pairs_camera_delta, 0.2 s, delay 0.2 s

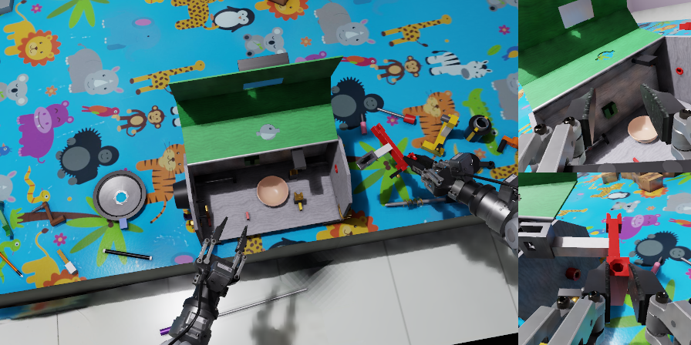R 331 -32 1249, -63 -48 61, 77 -45 45, 18. L -49 107 1149, 33 -81 48, 91 42 8, 39. Camera 1605, 0 -36 -93

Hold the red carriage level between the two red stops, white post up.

R: position x=-34 y=+26 z=-28 rotation rx=+1.6 ry=-9.6 rz=-4.7 grip=-18 | L: position x=+58 y=+4 z=-8 rotation rx=+9.4 ry=+0.9 rz=+5.9 grip=+1
